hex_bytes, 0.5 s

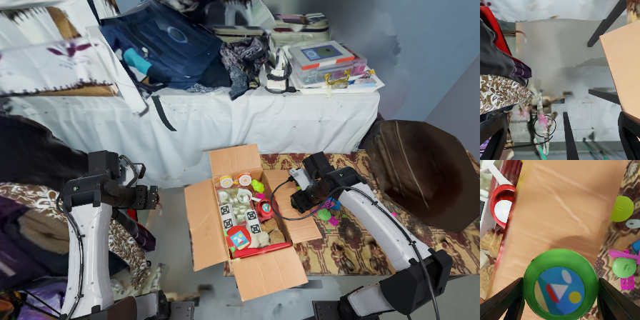R 215 677 384, -18 94 29, 85 0 53, 64. L -314 588 341, 0 89 45, 100 0 0, 98. Camera 882, 0 76 65, 100 0 0

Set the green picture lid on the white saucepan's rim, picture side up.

9DC5E289982D8007F2C47800800800800800800000
